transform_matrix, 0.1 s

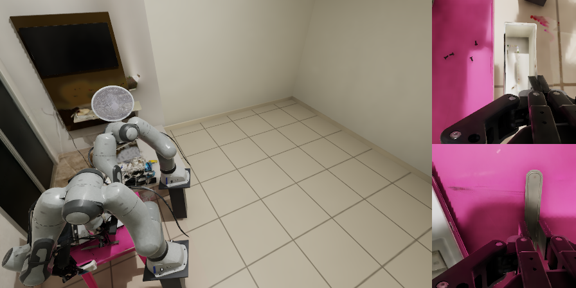R 310 195 27, -2 -1 -100, -16 99 0, 13. L 392 353 55, -43 -15 -89, -35 94 1, 2. Camera -271 858 1240, -6 -79 -62, -100 8 0
right matrix: -0.987 -0.158 -0.025 0.310 -0.157 0.988 -0.008 0.195 0.026 -0.004 -1.000 0.027; gripper: 0.013
left matrix: -0.833 -0.347 -0.431 0.392 -0.313 0.938 -0.151 0.353 0.456 0.009 -0.890 0.055; gripper: 0.002

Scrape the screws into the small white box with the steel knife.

right matrix: -0.972 -0.233 -0.025 0.317 -0.233 0.972 -0.009 0.185 0.027 -0.003 -1.000 0.026; gripper: 0.000
left matrix: -0.834 -0.350 -0.425 0.384 -0.315 0.937 -0.154 0.345 0.452 0.006 -0.892 0.031; gripper: 0.000
